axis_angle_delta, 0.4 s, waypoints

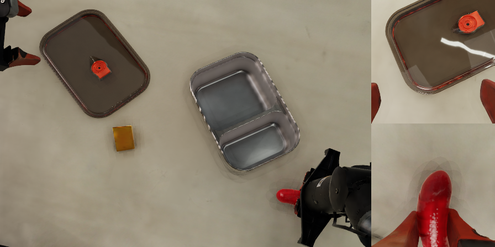R 244 -216 41, 7 10 -99, -99 15 -6, 27. L 428 347 87, 27 -50 -82, -90 -43 -3, 95. Camera 70 -37 887, 30 7 -95, 22 -98 0

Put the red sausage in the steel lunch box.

right position: 4.1 4.0 6.9; rotation: 0.02 -0.39 0.92 20.5; gripper: 1.7
left position: 0.0 0.0 0.0; rotation: -0.73 -0.40 0.55 0.1; gripper: 9.5
